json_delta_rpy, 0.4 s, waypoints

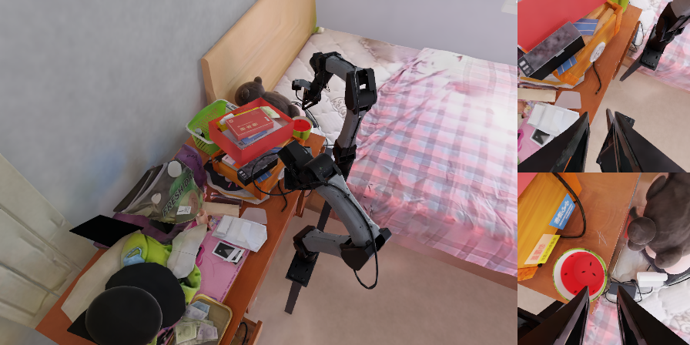R 249 -385 141, 34 23 -91, 33 -94 -11, 34. L 106 108 274, 23 -48 -85, -91 -42 -1, 30. Camera -33 707 1128, 25 -54 -80, -91 -42 0

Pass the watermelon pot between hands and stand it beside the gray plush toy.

{"right": {"position": {"x": -0.7, "y": -0.5, "z": 3.7}, "rotation": {"roll": -0.4, "pitch": -0.2, "yaw": 0.6}}, "left": {"position": {"x": -0.3, "y": -0.3, "z": 0.2}}}
